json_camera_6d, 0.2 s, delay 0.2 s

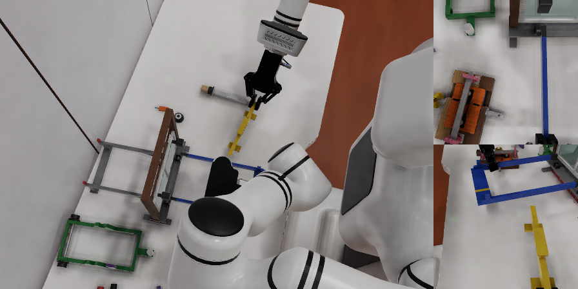R 91 -96 1002, -29 83 48, -90 -41 16, 8. L 43 144 894, -21 32 92, 21 -91 37, 6. Camera 949, 0 -37 -93
{"right": {"position": [0.091, -0.096, 1.002], "rotation": [-0.327, 0.386, -0.863, -0.899, -0.408, 0.158], "gripper": 0.008}, "left": {"position": [0.043, 0.144, 0.894], "rotation": [-0.954, -0.272, -0.126, 0.210, -0.907, 0.365], "gripper": 0.006}}

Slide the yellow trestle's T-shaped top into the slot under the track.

{"right": {"position": [0.108, -0.063, 1.012], "rotation": [-0.170, 0.436, -0.884, -0.974, -0.210, 0.084], "gripper": 0.000}, "left": {"position": [0.030, 0.146, 0.905], "rotation": [-0.957, -0.262, -0.125, 0.201, -0.910, 0.363], "gripper": 0.000}}
